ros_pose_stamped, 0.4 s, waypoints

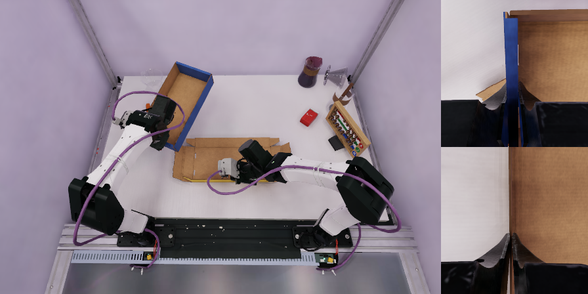R 200 -25 46, 13 59 -79, 99 0 16, 3. L 295 266 166, 42 41 -81, 88 -42 24, 8. Camera -179 25 966, 49 2 -87, 1 -100 -2
right_pose: {position: {x: 0.1998, y: -0.0251, z: 0.0463}, orientation: {x: -0.652, y: -0.686, z: -0.275, w: 0.167}}
right_gripper: {position: 0.0026}
left_pose: {position: {x: 0.2947, y: 0.2663, z: 0.1665}, orientation: {x: -0.786, y: -0.537, z: -0.301, w: 0.054}}
left_gripper: {position: 0.0080}

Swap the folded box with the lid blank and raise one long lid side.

right_pose: {position: {x: 0.1668, y: -0.0365, z: 0.0430}, orientation: {x: -0.668, y: -0.683, z: -0.227, w: 0.189}}
right_gripper: {position: 0.0000}
left_pose: {position: {x: 0.2942, y: 0.2663, z: 0.1663}, orientation: {x: -0.786, y: -0.538, z: -0.300, w: 0.057}}
left_gripper: {position: 0.0000}
